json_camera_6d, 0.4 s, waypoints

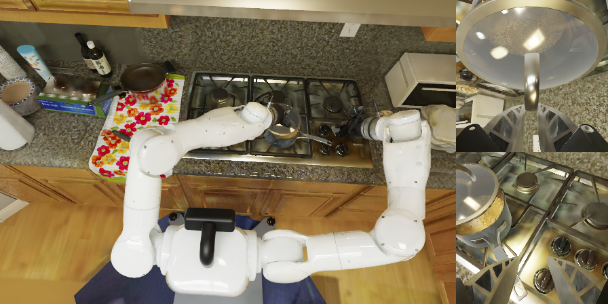R 431 -101 1039, -29 -13 95, 89 -40 22, 29. L 230 -165 1070, 52 -20 83, -72 -62 30, 12. Camera 1087, 1 -46 -89
{"right": {"position": [0.431, -0.101, 1.039], "rotation": [-0.347, -0.909, -0.232, 0.891, -0.397, 0.221], "gripper": 0.029}, "left": {"position": [0.230, -0.165, 1.070], "rotation": [-0.456, 0.757, 0.469, -0.724, -0.622, 0.300], "gripper": 0.012}}

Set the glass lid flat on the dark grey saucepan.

{"right": {"position": [0.431, -0.101, 1.039], "rotation": [-0.349, -0.908, -0.232, 0.890, -0.398, 0.221], "gripper": 0.030}, "left": {"position": [0.248, -0.165, 1.071], "rotation": [-0.461, 0.752, 0.470, -0.706, -0.632, 0.320], "gripper": 0.000}}
